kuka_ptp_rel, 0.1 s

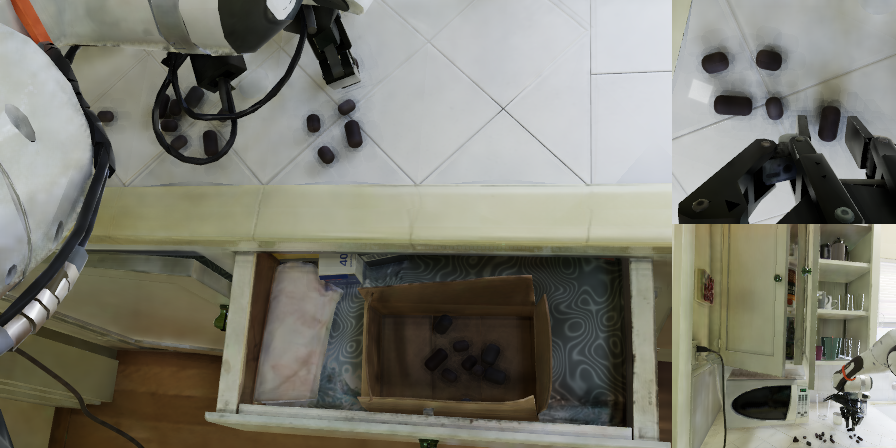R joints -7 33 -22 -96 15 128 60, 609 -293 30, 0 1 -100, 100 -9 0, 33. Camera 174 -311 711, 38 11 -92, -35 -90 -26

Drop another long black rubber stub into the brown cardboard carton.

PTP_REL {A1 -0.10, A2 0.00, A3 0.12, A4 -0.01, A5 -0.07, A6 0.05, A7 0.08}
GRIP(32.7)
